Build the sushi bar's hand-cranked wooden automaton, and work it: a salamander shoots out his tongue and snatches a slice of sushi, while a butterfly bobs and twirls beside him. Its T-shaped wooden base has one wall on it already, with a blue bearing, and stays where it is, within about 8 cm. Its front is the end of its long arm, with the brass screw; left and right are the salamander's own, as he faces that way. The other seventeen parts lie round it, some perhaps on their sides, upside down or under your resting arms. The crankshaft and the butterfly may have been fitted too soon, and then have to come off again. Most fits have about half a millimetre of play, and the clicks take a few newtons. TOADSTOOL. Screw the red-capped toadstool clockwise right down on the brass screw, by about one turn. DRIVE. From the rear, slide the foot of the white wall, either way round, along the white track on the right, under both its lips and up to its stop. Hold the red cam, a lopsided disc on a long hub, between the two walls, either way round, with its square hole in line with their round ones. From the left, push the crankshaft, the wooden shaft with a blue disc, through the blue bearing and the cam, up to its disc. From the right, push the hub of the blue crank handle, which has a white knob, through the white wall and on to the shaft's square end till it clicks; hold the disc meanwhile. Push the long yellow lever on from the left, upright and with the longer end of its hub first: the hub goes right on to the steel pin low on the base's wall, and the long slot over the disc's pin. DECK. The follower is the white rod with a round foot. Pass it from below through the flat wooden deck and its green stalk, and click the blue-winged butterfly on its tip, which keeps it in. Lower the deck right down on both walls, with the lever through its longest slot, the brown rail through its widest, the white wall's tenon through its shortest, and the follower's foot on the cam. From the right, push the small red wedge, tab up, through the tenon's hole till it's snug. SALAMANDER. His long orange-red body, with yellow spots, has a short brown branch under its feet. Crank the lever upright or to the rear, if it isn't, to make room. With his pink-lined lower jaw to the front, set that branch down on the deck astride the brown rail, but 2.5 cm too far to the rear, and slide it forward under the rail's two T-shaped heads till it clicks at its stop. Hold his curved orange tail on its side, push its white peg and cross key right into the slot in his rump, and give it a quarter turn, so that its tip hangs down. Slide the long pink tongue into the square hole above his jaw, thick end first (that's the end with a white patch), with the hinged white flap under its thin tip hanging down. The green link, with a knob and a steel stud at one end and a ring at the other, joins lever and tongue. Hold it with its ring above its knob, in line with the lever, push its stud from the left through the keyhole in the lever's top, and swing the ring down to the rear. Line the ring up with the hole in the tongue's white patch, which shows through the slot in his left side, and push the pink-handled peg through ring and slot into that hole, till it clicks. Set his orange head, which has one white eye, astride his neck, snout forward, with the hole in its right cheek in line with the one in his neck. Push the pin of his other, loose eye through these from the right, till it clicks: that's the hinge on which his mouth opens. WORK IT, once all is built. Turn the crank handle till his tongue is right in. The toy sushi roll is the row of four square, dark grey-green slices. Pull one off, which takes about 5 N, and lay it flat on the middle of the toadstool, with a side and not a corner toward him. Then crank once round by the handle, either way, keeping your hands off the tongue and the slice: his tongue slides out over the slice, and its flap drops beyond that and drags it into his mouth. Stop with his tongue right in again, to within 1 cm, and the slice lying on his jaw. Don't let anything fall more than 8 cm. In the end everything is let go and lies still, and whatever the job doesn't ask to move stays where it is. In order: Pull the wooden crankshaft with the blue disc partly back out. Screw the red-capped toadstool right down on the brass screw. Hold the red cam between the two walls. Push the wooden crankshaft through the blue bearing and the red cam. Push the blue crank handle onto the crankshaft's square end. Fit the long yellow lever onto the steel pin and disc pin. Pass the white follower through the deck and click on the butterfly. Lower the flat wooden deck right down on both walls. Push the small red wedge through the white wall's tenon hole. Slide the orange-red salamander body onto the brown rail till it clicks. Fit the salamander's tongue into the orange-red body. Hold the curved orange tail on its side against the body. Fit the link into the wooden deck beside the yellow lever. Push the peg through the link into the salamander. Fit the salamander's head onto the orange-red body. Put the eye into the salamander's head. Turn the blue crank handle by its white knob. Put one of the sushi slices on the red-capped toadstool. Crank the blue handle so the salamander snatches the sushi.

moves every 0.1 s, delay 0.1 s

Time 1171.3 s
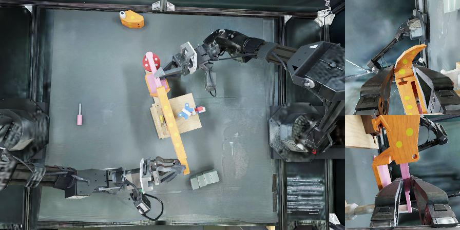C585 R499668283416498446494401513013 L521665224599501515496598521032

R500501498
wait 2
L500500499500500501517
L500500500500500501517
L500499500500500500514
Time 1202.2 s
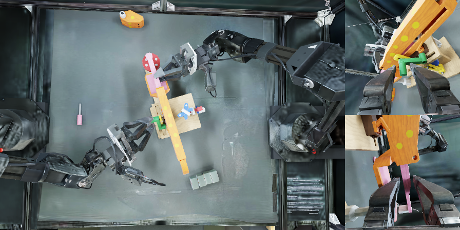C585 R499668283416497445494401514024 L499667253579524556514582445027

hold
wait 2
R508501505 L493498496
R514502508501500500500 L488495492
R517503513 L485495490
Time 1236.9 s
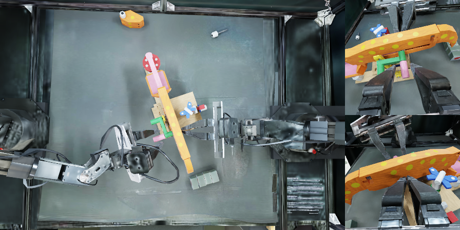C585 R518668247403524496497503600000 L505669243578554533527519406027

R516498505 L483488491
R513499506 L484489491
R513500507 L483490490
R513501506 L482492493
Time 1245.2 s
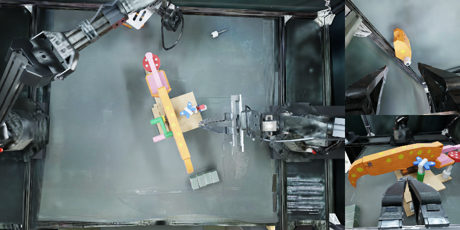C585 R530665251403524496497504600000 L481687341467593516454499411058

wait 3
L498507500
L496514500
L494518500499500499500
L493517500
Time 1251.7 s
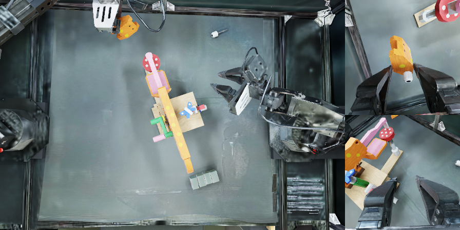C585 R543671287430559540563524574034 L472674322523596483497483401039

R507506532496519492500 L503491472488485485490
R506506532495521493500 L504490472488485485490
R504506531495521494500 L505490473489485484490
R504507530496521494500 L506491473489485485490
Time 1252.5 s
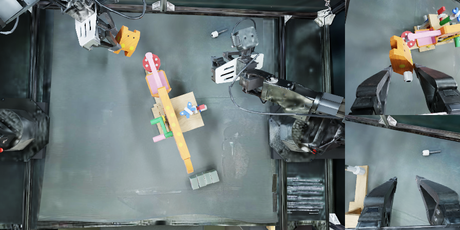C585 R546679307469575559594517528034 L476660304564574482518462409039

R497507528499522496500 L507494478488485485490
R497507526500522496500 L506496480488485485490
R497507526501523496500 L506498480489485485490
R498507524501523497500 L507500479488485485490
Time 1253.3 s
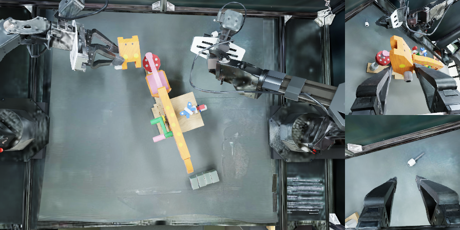C585 R545688322511577563596508473034 L481649292592539498525435428039

R500505517502523498500 L518514476482489488490
R501505515502523498500 L525517476480492489490
R501503514503522498500 L529518478479494490490
R501500510503515499500 L522521484483497495490
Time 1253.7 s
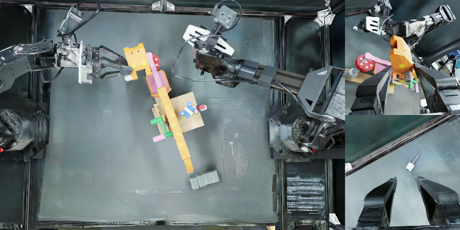C585 R545692327531575558585505448034 L488647285598521503519420443039

R501499508502513499500 L521523488486498497490
R500498506502513500500 L521523493488498498490
R501497507502513500500 L521523491488499499490
R502497506502511500500 L519521490490500499490
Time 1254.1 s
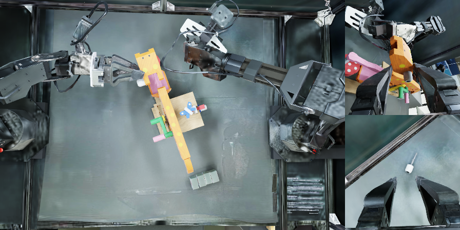C585 R545695328540574553577504436034 L495648282599514505514412454039

R501495505502507500500 L514518494493500500490
R501496505502511500500 L509516495496501502490
R501498506502515500500 L506516497497501503490
R502498505502515500500 L505516498498501503490
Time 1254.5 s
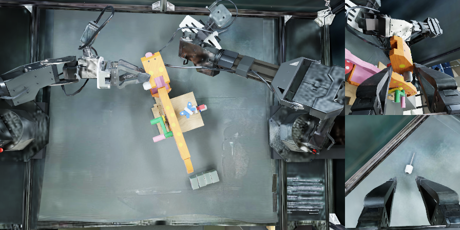C585 R546696329548574548568504427034 L497649282599512505513410457039

R503497505501517500500 L505516497498501503490
R503498504501519499500 L505516497498501503490
R503496504501515499500 L504512497498501502490
R503495503501516499500 L502507498
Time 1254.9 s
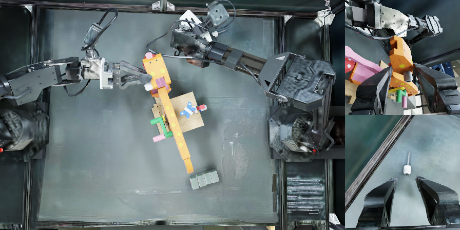C585 R547699330558573537552502415034 L498652281599514504514410459039

R503495502500519500500 L501503499
R503494502501514500500 L500502499
R501492503501507500500
R499491502502503500500
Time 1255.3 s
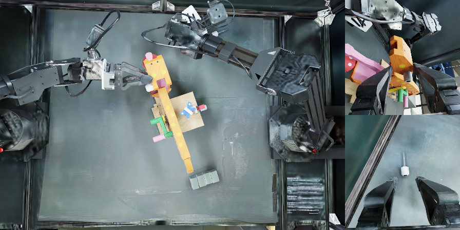C585 R547700330563572527539501408034 L498652281599514504514410459039

R499491501
R499490501
R499491501
R499491502
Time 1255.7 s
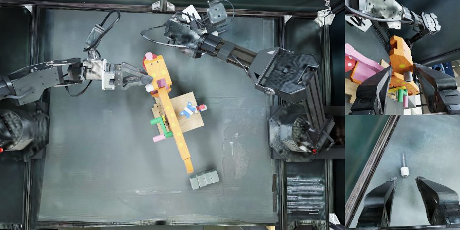C585 R547699330564572527537501407034 L498652281599514504514410459039

R500492502
R499494501
R498494501
R499495501
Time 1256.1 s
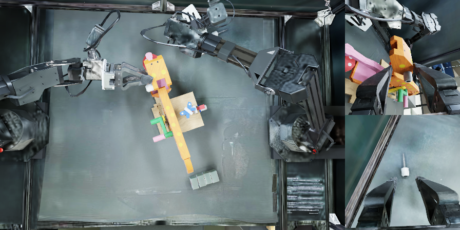C585 R547699330564572527537502407034 L498652281599514504514410459039

R499496501
R499498500
hold
hold
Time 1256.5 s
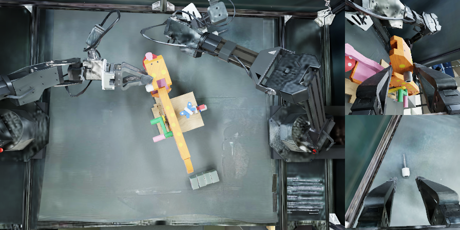C585 R547698331564572527537502407034 L498652281599514504514410459039

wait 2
R503507500500498501500
R505515501500497502500
R507519500500497502500
R508519500499497502500
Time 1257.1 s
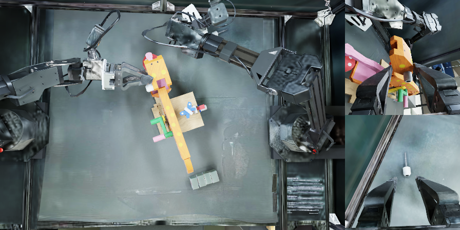C585 R547701331561574530540504408034 L498652281599514504514410459039

R508515501
R509512501
R509511501
R509511501499500500500
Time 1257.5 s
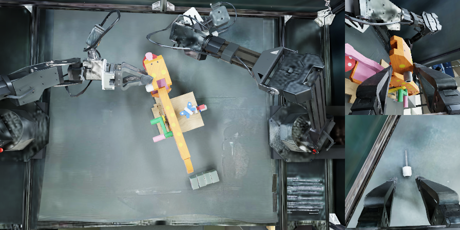C585 R548705331559575531542505409034 L498652281599514504514410459039

R508510501
R508510501
R509509501
R508509500
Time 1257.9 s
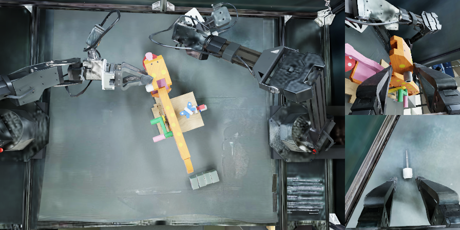C585 R550707332558576531542505409034 L498652281599514504514410459039

R508507500
R506505499
R506505499
R506505499
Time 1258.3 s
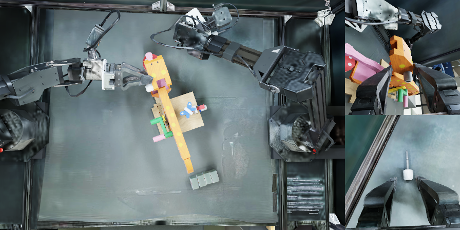C585 R550707333558576531542505409034 L498653281599514504514410459039

R506505498
R504504499
R502503499
R501502499
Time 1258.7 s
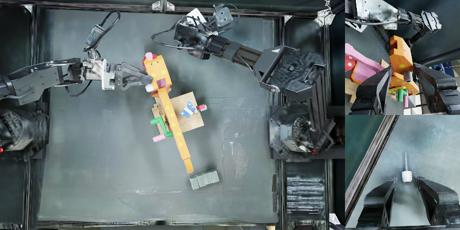C585 R551708332558575530542504409034 L498653281599514504514410459039

R501502499
R501502500
hold
R501503500
R501504500500500499500
R501504500
R501504499
R501504499499500499466
R501503499499500499466
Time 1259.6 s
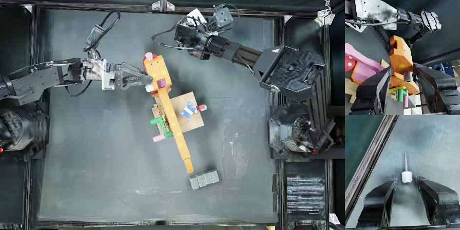C585 R551708332559575531542504409019 L498653281599514504514410459039

R500503499499500499481
R500503500499500499484
R500502500499500500484
R499503499499500500484
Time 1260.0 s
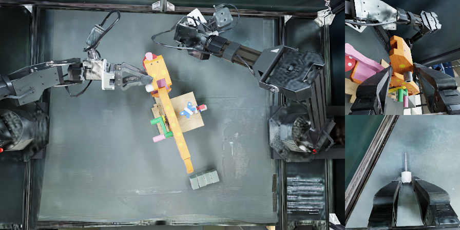C585 R552708332559575530541504409016 L498653281599514504514410459039

R503494499
R506485499
R509476500
R510469500
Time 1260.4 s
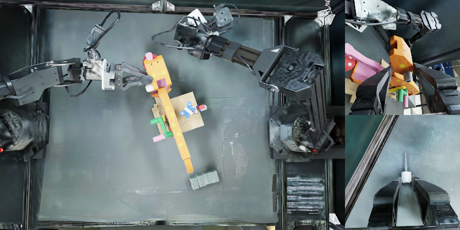C585 R553707332560574529542501409016 L498653281599514504514410459039

R506472501
R502481501
R501487501
R500488501
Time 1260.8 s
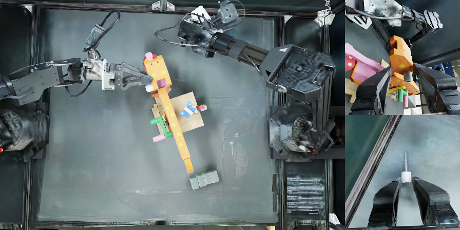C585 R555703332560574529541502409016 L498653281599514504514410459039

R500488501
R500488502
R500492501
R500495501
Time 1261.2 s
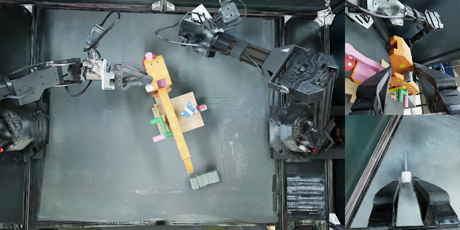C585 R555701332560575529541503409016 L498653281599514504514410459039

R501498501
hold
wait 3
R498498496501491500490
R495496493501483499490
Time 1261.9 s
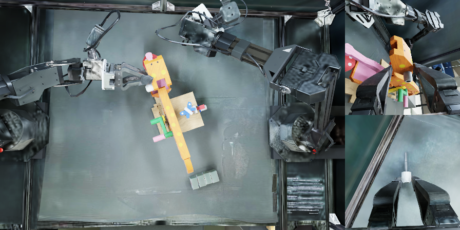C585 R556700332559574531543503410016 L498653281599514504514410459039

R491494492501477500490
R488495489501475499490
R489495491501475499490
R490496492501476499490
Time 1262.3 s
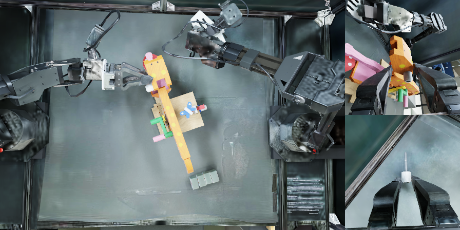C585 R554698330549574547566503425016 L498653281599514504514410459039

R491496493501476500490
R492497493501475500490
R492497493501475499490
R492498493500475499490
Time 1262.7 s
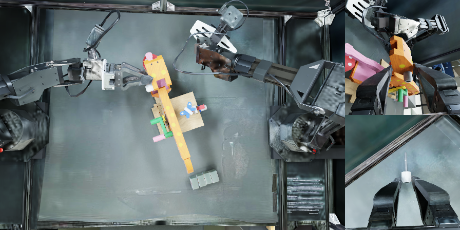C585 R553695329534573559585504447016 L498653281599514504514410459039

R492498493500475499490
R492498493500475499490
R492498492500475499490
R492499492500475499490
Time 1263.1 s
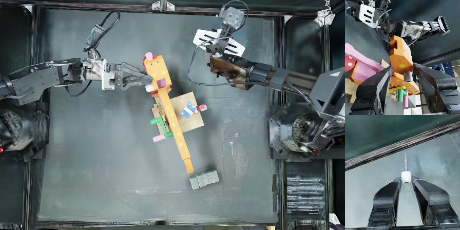C585 R551693328515573567597503474016 L498653281599514504514410459039

R492498492500475500490
R493499492500476499490
R494499492500476499490
R495500492500477499490
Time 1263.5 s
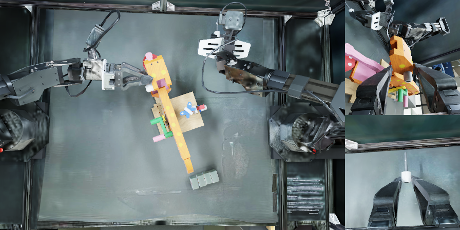C585 R549691325495572569600503504016 L498653281599514504514410459039

R494500491500477500490
R493500490500477500490
R492500489501476500490
R492499489501476499490
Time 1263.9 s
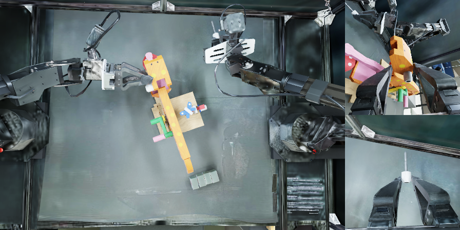C585 R547688322475570566595503532016 L498653281599514504514410459039

R492499487501477499490
R491498485501477500490
R490498484501477500490
R490498484501477500490
